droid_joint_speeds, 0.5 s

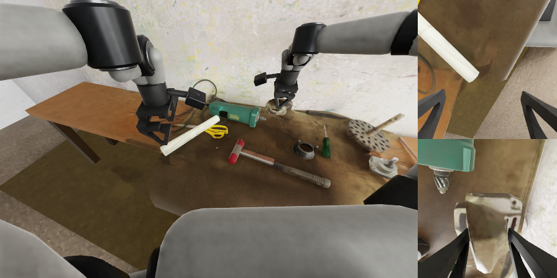R joints 40 154 75 -101 58 51 -66, 564 -210 92, 9 -5 -99, 95 -29 11, 45. L joints -87 80 -69 -142 11 52 -78, 356 179 153, 3 0 -100, -100 1 -3, 89. Torso joints 200. Base. Camera 62 61 411, 70 2 -72, -1 -100 -3

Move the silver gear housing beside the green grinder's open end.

[0.09, 0.01, 0.01, 0.00, 0.01, 0.01, 0.08, 0.99, 0.00, 0.00, 0.00, 0.00, 0.00, 0.00, 0.00, 0.01, 0.000, 0.000, 0.000, 0.000]
